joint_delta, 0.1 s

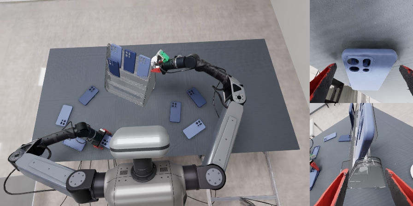R joints 42 146 -96 31 -40 -16, 585 -74 288, 24 80 -55, 83 -46 -31, 51. L joints -7 111 -46 17 64 -125, 218 275 30, -17 -30 -94, 87 -50 1, 97. Camera 79 -44 1141, 32 -2 -95, -8 -100 -1

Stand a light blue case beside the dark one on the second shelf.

R500500500500500500487 L507502495505495511501
